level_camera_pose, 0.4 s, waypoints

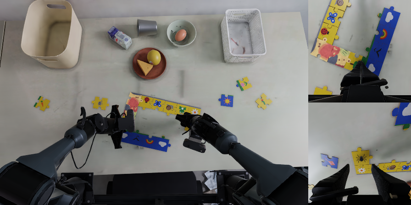R 165 796 87, 6 98 17, -94 0 33, 60. L -113 820 71, 35 94 5, 11 1 -99, 0. Camera 834, 0 98 21, 100 0 0
R541699272506598517406500533060 L472705268535594505511501401000

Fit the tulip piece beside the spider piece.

R568698292513598512435499576066 L471706267533594503510500400000
